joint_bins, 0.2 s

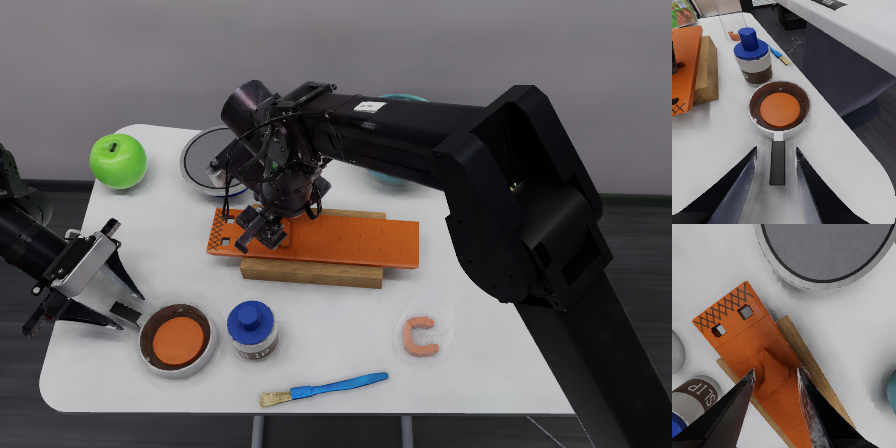R joints 44 139 109 -46 -1 -11, 374 55 58, 13 19 -97, 81 -59 -1, 47. L joints 13 133 73 -68 40 144, 262 250 35, -36 -74 -57, -90 44 0, 40. Camera -33 -27 708, 53 1 -85, 0 -100 -1

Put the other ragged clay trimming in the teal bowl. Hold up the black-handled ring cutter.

128 128 127 129 129 129 16 127 128 126 131 129 127 116
